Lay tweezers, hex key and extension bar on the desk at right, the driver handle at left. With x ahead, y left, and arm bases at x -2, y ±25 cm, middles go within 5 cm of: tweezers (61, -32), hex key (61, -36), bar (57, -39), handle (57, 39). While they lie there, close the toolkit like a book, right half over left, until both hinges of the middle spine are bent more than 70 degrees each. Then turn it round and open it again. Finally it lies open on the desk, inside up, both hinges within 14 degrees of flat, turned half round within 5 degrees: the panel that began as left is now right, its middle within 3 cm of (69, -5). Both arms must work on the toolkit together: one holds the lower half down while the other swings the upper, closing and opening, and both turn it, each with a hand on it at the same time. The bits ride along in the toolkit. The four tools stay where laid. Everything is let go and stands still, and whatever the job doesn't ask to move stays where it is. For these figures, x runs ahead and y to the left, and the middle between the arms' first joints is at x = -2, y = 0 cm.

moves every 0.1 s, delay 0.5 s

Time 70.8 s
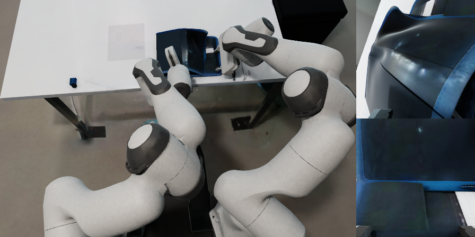C568 R541742419444583502497496600076e589639318 L497732406495562578536574443031e494644280

R501533493 L500498500499500499495
R501533493 L500498499500500499495
R501533493 L500498499500500499495
R501533493 L500498499500500499495
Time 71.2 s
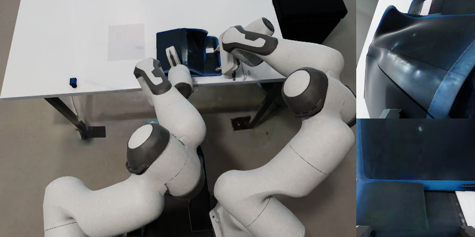C568 R541743419444583502497496600076e589639318 L498732406494563578534574443025e494644280

R501533493 L499496499500496496508
R501534493 L498493498500493493500
R501534493 L495486497501485485500
R500534493 L492479495502479478500
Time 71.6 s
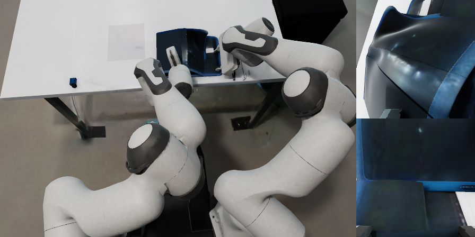C568 R541743419444583502497496600076e589639318 L498732406494563578534574443022e494644280

R500534493 L488473493503472472500
R500534492 L484469491504469468500
R500534491 L480469489504469469500
R500534491 L477469489505470470508
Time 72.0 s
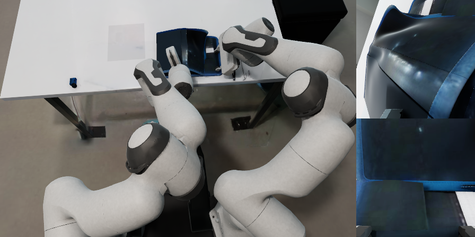C568 R541742419444583503498495600076e589639318 L497731406493562578542573445022e494643279

R500534491 L471471489505472472500
R500534491 L464472488505473474500
R500534491 L459476488505475475495
R500534491 L455480487505477475495
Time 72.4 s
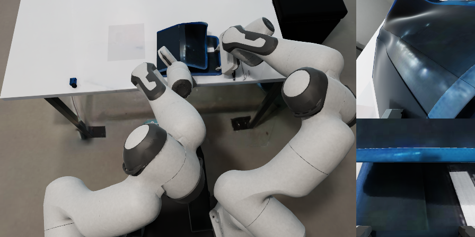C568 R541742419444583503498495600076e589639318 L494726406490562578570560461019e493640278

R500534491 L453486487505479474495
R500534491 L452490487506481474495
R500534491 L454496488505483474495
R500534491 L457500488504483475495
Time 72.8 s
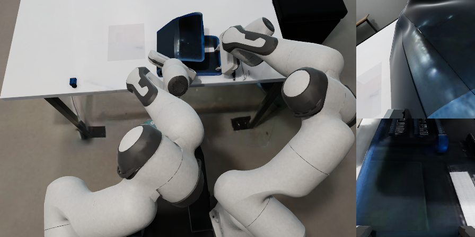C568 R541742419444583503498495600076e589639318 L486720405486562577592537487013e490634277

R500534491 L466502488503486480495
R500534491 L474502488502489484495
R500534491 L483501489502493490508
R500534491 L488500489502495494500
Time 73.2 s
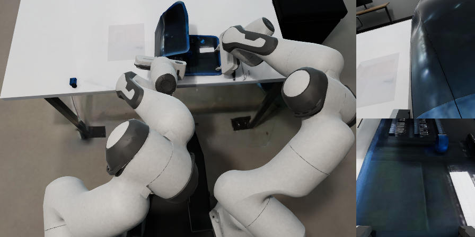C568 R541742419444583503498495600076e589639318 L476717404486561578598518503008e486630279

R500534491 L490499490501497496500
R500534491 L491499490501497497500
R500534491 L492499490501497497500e500496495
R500534491 L492499490501497497500
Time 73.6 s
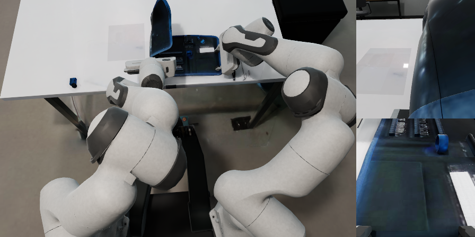C568 R541742419444583503498495600076e589639318 L469718404488562578599502514007e480626283

R500534491 L492499490
R501534491 L494498492
R501534491 L496498495
R501534491 L497497498
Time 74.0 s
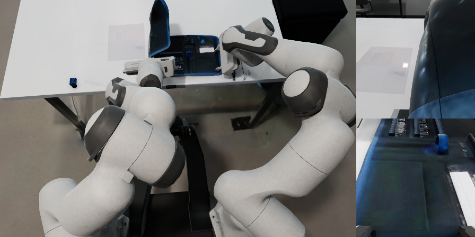C568 R541742419444583503498495600076e588639318 L468718404488562578599499516007e479626284

R502534491 L498497501
R502534491 L498497502
R502534491 L499497503
R502534491 L499497503
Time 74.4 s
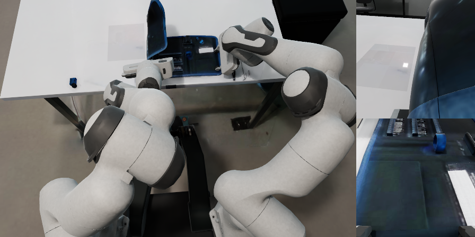C568 R540742419444583503498495600076e588639318 L467719401488562578598497518007e479625283

R502534491 L493498502500501502515
R502534491 L487498501500502503515
R502534491 L479501500500501503525
R502534491 L477504500500501503514
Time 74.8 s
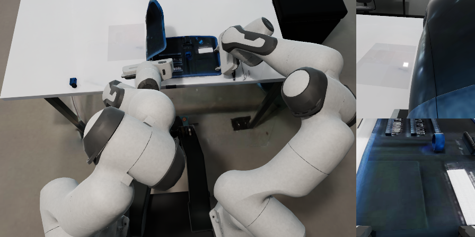C568 R540742419444583503498495600076e588639318 L467719401488562578598497518007e479625283

R502534491 L471509500499498503523
R502534491 L468514499498495503513
R502534491 L468518499497492503522
R502534491 L470521499497488503513
R502534491 L473523499496485503523
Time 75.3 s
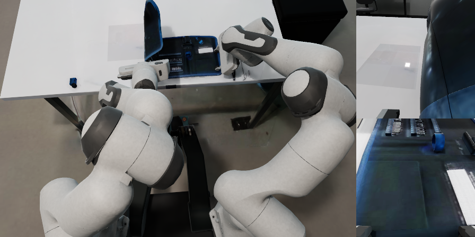C568 R540742419444583503498495600076e588639318 L460719399486562577598500519040e477624284

R502534491 L475526499496482503514
R502534491 L482527502497484503509
R502534491 L488529504497487502500
R502534491 L492530507497489502500
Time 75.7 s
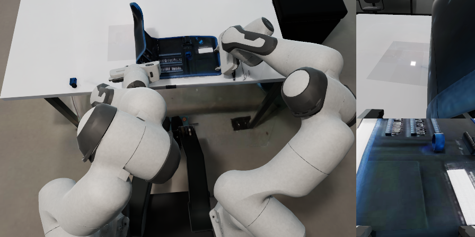C568 R540742419444583503498495600076e588639318 L450721397480564574597502525064e477624285

R502534491 L493531509497490501500
R502534491 L496532512497493500500
R502534491 L498533514498495500500
R502534491 L500535515497496499500
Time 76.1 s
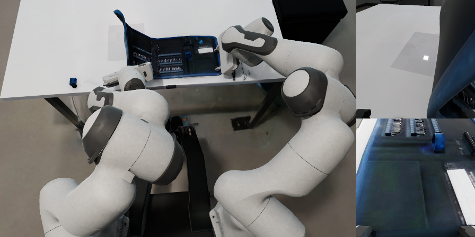C568 R540742419444583503498495600076e588639318 L442726394469568567592503540078e479626285

R502534491 L501538516497497499500
R502534491 L503537517497498499500
R502534491 L506535517
R502534491 L507531516498499500500
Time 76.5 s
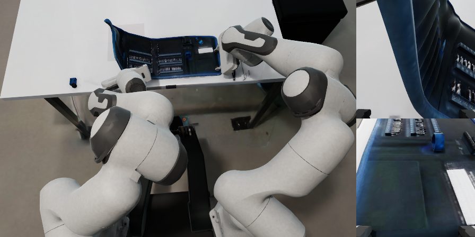C568 R540742419444583503498495600076e588639318 L438731393465571561589504546078e480629286

R502534491 L509528516
R502534491 L509524515
R502534491 L509521515
R502534491 L509519514
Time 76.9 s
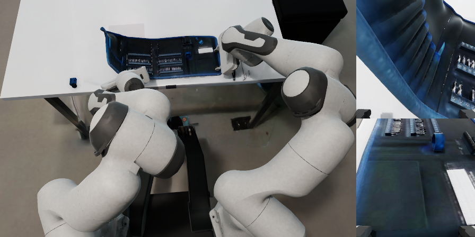C568 R540742419444583503498495600076e588639318 L436737393465574558588504548078e479631290

R502534491 L509518514
R502534491 L509518514
R502534491 L508516514
R502534491 L507512513
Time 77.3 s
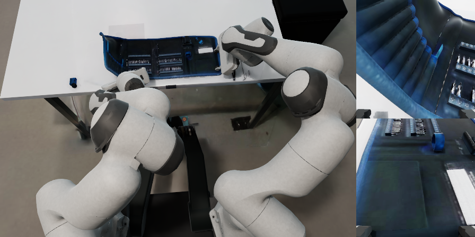C568 R540742419444583503498495600076e588639318 L436740393465574557588505548078e479633291

R502534491 L505509509
R502534491 L505509507
R502534491 L505508506
R502534491 L505508505
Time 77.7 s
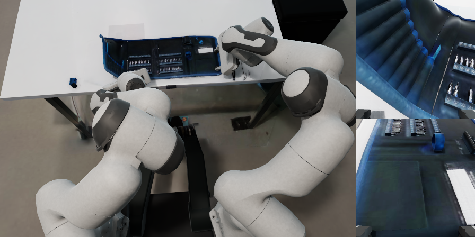C568 R540742419444583503498495600076e588639318 L437742395465575556587504549078e479634292

R501516493 L503496501
R501498496 L501483497
R504480497500499498500 L502467489495505498500
R508462497500499496500 L503452480491509495500
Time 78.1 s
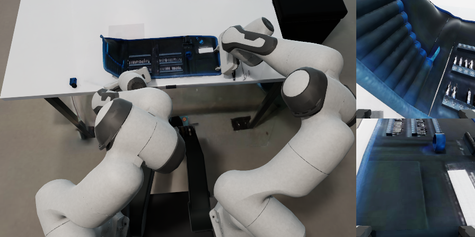C568 R540742419444583503498495600076e588639318 L437742396464574557587504549078e479634292

R519445494499499489500 L506439468486514491500
R529431488498499483500 L508430458482517488500
R536425482497500478500 L510426450479519485500
R541425477497500476500 L512428445479521484500
R543429474497500475500 L514450453484517486500
R542434472497500475500 L514474463490513489500
R528456475498500482500 L513495473494509493500
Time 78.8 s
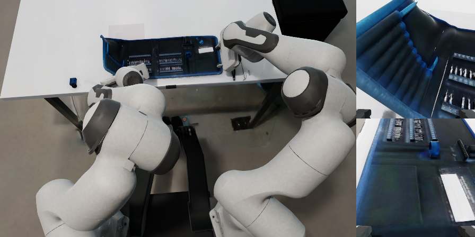C568 R543733421449586502497495600076e586633315 L436731394469579553590507543078e471623287

R515477479498500489500 L509503482496506497500
R505494482498500494500 L507504488497505499500
R502505485498500497500 L506502491498505500500
R501507487 L504500494499504500500
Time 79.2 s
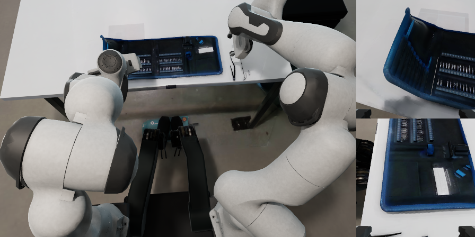C568 R556711419469595500496498600076e580620308 L437712385485589543595501531078e454604274

R502504488 L501498496500503499500
R501501491 L500497497
R501498493 L500497498
R500496496 L500497499
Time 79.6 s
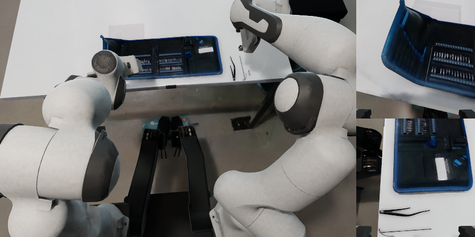C568 R559704416477597500496499600076e576614303 L439713381488590541596501528078e449601271

R500496498
R500497499
hold
hold
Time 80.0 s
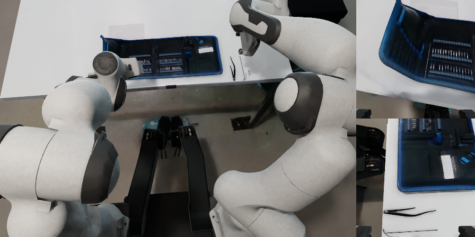C568 R559706414478598498496501600076e575613302 L439713380489591541597501525078e448601270

R500502501 L499501501
R499502502 L499501501
R499501502 L499501501
R499501502 L499501501
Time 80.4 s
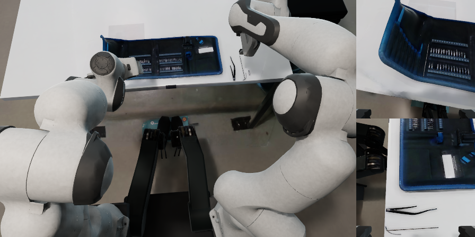C568 R560705413480598499495500600076e574612301 L439712380490591541597499525078e446600270

R499501502 L499501501
R499501502
R499501502
R499501502
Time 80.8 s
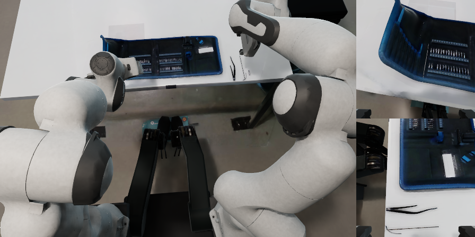C568 R560705413480598499496500600076e574612301 L439712380490591541597499525078e446600270

R499501502
R499501502
R499501502
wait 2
R500499502
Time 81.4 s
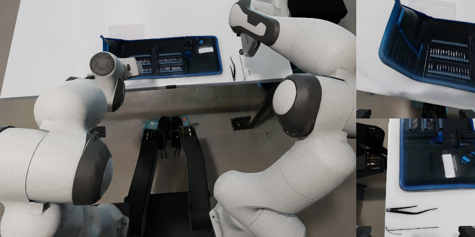C568 R560705413479598499496500600076e574612301 L439712380490591541597499525078e446600270

R500498502
R500498501
hold
hold
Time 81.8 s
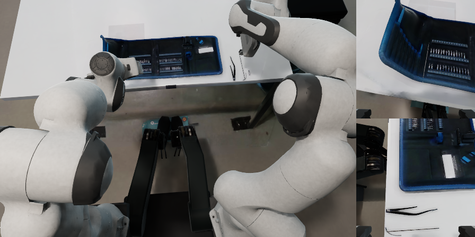C568 R559706413479598499496500600076e575612302 L439712380490591541597499525078e446600270

hold
hold
hold
hold
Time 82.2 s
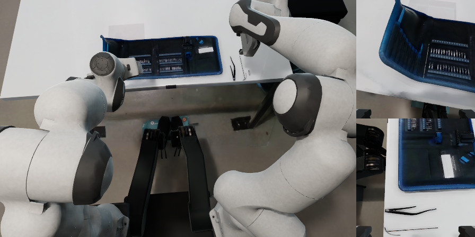C568 R560705413479598499496500600076e575613302 L439713380490591541597499525078e446600270

hold
hold
hold
hold
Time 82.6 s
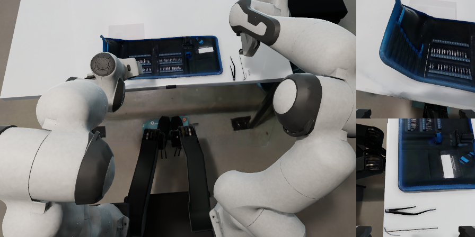C568 R559705414479598499496500600076e575613302 L439713380489590541597500525078e447600270

hold
hold
hold
hold
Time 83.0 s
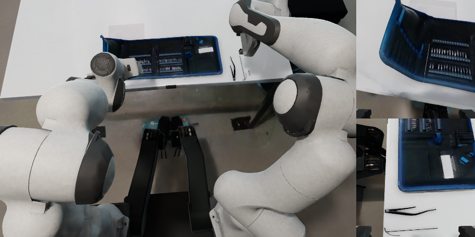C568 R559705413479598499496500600076e575613302 L439713380489590541597500525078e447600270

hold
hold
hold
hold
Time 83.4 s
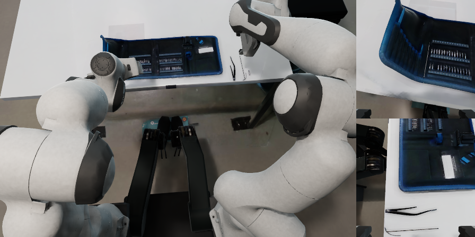C568 R559705413479598499496500600076e575613302 L439713380490590541597500525078e447600270

done
